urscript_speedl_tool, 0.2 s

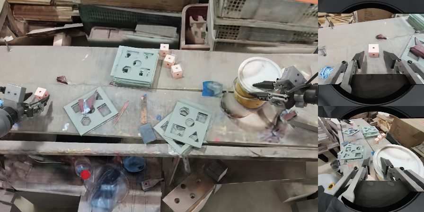R 272 735 477, -74 52 42, 47 -3 88, 31. L -385 834 517, 21 58 78, 97 0 -26, 59. Camera 860, 0 87 50, 100 0 0

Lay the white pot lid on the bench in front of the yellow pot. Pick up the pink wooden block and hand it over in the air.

speedl(in_tool([-0.004, 0.000, 0.001, 0.01, 0.01, 0.00]), a=5) # right
rq_move(239) # right
speedl(in_tool([-0.002, 0.001, 0.011, 0.01, 0.00, -0.01]), a=5) # left
rq_move(206) # left
